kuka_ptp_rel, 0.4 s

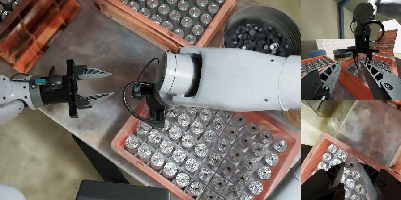R joints 33 -63 -44 -119 87 37 16, 299 -8 166, 0 25 -97, 100 2 0, 32. L joints 24 -10 16 -110 -70 -35 -40, 326 97 238, 24 -97 -1, -97 -24 0, 47. Camera 69 -32 999, 29 3 -96, 11 -99 0

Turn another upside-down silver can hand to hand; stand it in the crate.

R: PTP_REL {A1 -2.15, A2 -0.75, A3 -0.70, A4 0.67, A5 -0.63, A6 -1.00, A7 -1.56}
R: GRIP(19.8)
L: GRIP(47.8)
